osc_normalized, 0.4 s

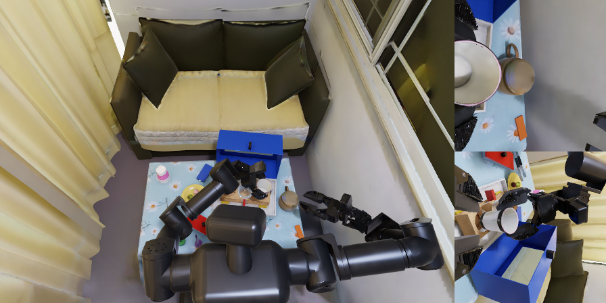R 331 -328 248, 56 75 -34, 80 -60 0, 31. L 436 -182 156, -7 -69 -72, -100 8 1, 73. Camera -143 45 1392, 54 -3 -84, -5 -100 1

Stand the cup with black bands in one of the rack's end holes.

[0.000, 0.000, 0.000, 0.000, 0.000, 0.000, 0.22, 0.006, 0.003, -0.057, -0.041, 0.026, -0.003, -0.63]
